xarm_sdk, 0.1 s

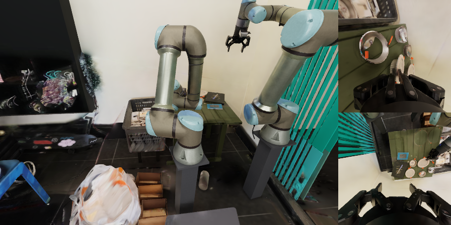R 460 -231 420, 30 -11 -95, 34 94 0, 88. L 550 86 58, 60 -50 -62, 48 -40 78, 13. Camera -581 531 603, 84 -23 -49, -26 -96 0
right.set_servo_cartesian([459.8, -231.2, 420.4, 179.9, 18.3, 160.1])
right.set_gripper_position(850)
left.set_servo_cartesian([550.4, 86.3, 57.6, 128.3, 0.1, 50.1])
left.set_gripper_position(125)

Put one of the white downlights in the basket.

right.set_servo_cartesian([459.7, -231.2, 420.4, 179.9, 18.3, 160.0])
left.set_servo_cartesian([555.6, 82.5, 72.0, 128.2, 0.2, 50.0])
left.set_gripper_position(0)
